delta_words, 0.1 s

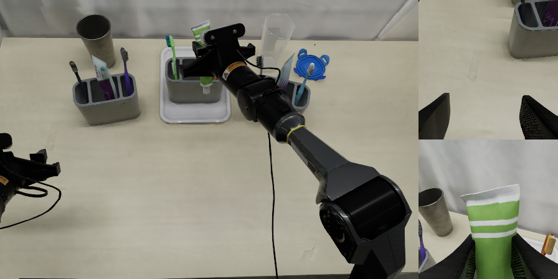R 17 617 513, -44 37 82, 90 10 43, 27. L -334 685 276, -7 70 71, 100 0 9, 57. Camera 879, 4 90 42, 100 -5 0

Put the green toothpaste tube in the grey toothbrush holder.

R left 9 up 20 away 37 tipaway 11 cw 3 tipleft 2 close 27 L open 1
